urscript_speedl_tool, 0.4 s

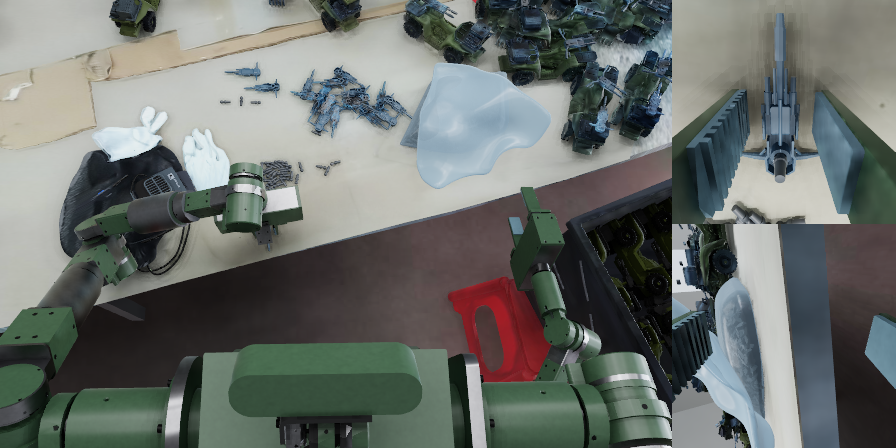R 390 1084 386, -2 37 93, -2 93 -37, 86. L -129 1083 339, 0 100 0, -98 0 -19, 34. Camera 1099, 1 95 31, 100 -1 0

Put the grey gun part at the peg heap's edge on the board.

speedl(in_tool([0.000, 0.000, 0.000, 0.00, 0.00, 0.00]), a=5) # right
rq_move(0) # right
speedl(in_tool([0.004, 0.000, 0.003, 0.00, 0.00, 0.00]), a=5) # left
rq_move(174) # left
